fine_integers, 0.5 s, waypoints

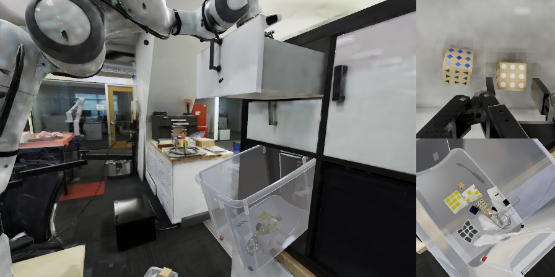R 757 24 621, 51 -1 -86, 2 100 0, 44. Camera 235 -459 521, 48 86 -15, 87 -49 2
75684,2373,62092,182,26061,-105,4384

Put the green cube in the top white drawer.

63167,2318,75141,665,25743,-498,4303
